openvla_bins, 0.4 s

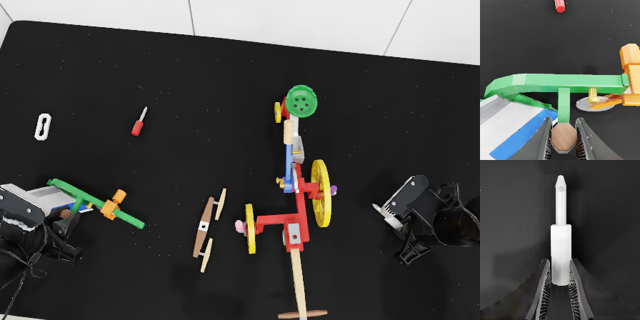R 291 123 794, -18 18 97, 71 -66 25, 13. L -287 92 747, 30 -34 89, 90 40 -15, 16. Camera 800, 0 -36 -93

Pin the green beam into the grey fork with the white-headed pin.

113 125 106 133 124 112 0 151 92 122 127 140 158 0
